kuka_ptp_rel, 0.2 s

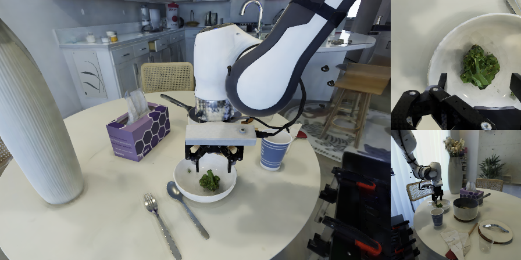R joints 15 18 1 -133 -2 150 76, 497 145 74, -1 0 -100, 85 52 -1, 77. Camera 300 504 435, 50 -71 -50, -82 -57 -2

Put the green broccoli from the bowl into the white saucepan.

PTP_REL {A1 0.21, A2 1.57, A3 -0.17, A4 0.29, A5 -0.09, A6 1.19, A7 0.06}
GRIP(76.3)
